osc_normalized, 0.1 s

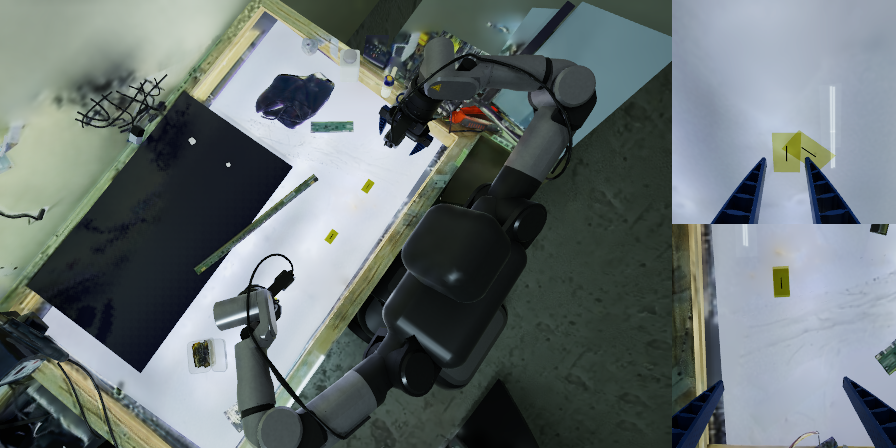R 301 -278 130, 0 30 -95, 100 0 0, 100. L 336 321 28, 0 0 -100, -100 9 0, 32. Camera 225 126 1114, 8 -11 -99, -81 -59 0

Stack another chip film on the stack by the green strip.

[0.000, 0.000, 0.000, 0.000, 0.000, 0.000, -1.00, -0.003, 0.001, -0.017, 0.000, 0.000, 0.000, 0.39]
